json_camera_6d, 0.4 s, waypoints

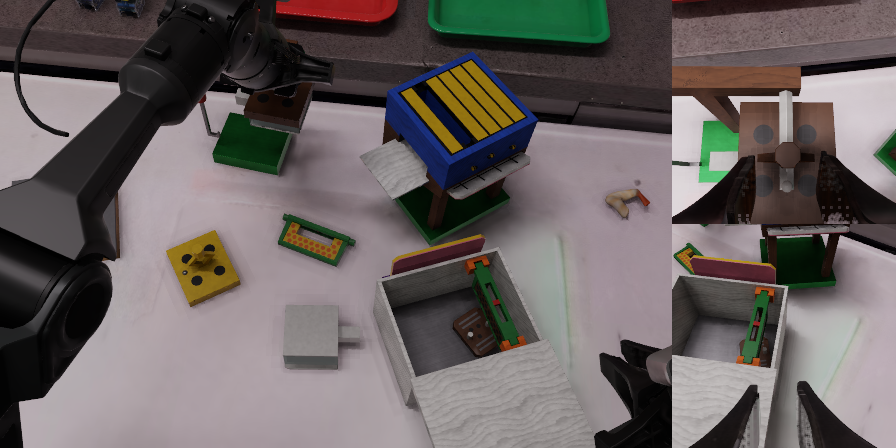R 248 117 580, -34 -31 89, 90 -37 22, 19. L -71 -170 748, 13 -5 99, 97 21 -12, 33. Camera 752, 0 -51 -86
{"right": {"position": [0.248, 0.117, 0.580], "rotation": [-0.258, -0.877, -0.405, 0.902, -0.369, 0.223], "gripper": 0.019}, "left": {"position": [-0.071, -0.170, 0.748], "rotation": [0.199, -0.977, -0.074, 0.972, 0.207, -0.116], "gripper": 0.033}}

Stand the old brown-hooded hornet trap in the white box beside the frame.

{"right": {"position": [0.248, 0.117, 0.579], "rotation": [-0.257, -0.879, -0.402, 0.902, -0.368, 0.228], "gripper": 0.020}, "left": {"position": [-0.067, -0.178, 0.754], "rotation": [0.194, -0.975, -0.107, 0.972, 0.206, -0.114], "gripper": 0.034}}
